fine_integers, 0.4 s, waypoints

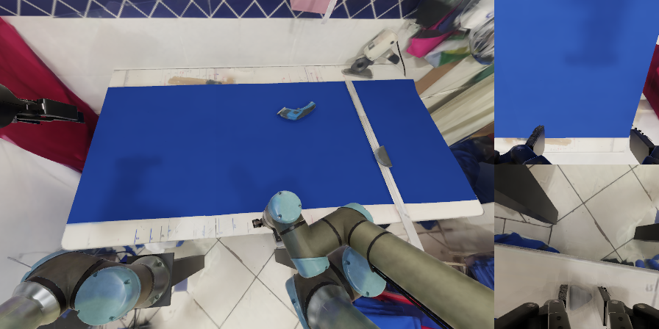R 159 -117 13, 0 0 -100, -16 99 0, 33. L 371 381 411, 46 0 -89, 1 100 0, 88. Camera 79 -1 763, 40 -7 -91, -8 -100 4
15892,-11704,1332,2557,-31294,-50,3293,37148,38111,41103,122,26621,13,8758

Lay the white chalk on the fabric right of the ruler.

15902,-11700,1313,2650,-31286,-49,19,37149,38111,41106,122,26620,12,8760
